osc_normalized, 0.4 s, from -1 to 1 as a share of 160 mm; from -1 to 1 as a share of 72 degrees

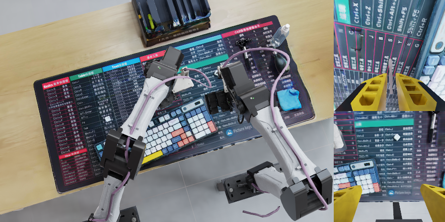R 271 -219 141, 31 0 -95, 0 -100 0, 94. L 350 -36 47, 0 -1 -100, -98 -22 0, 14. Camera 53 43 1223, 21 -7 -98, -28 -96 0

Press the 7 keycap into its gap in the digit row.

[0.000, 0.000, 0.000, 0.000, 0.000, 0.000, -1.00, -0.065, 0.637, 0.076, -0.091, -0.019, -0.003, 0.73]
